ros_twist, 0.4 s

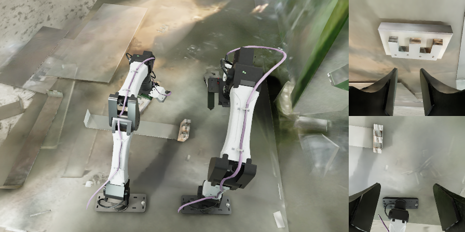R 279 -211 302, 46 2 -89, 0 -100 -2, 87. L 499 134 102, 11 1 -99, -89 44 -9, 37. Camera -192 -24 925, 56 -1 -83, 2 -100 2

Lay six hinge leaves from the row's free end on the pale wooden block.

finished: true
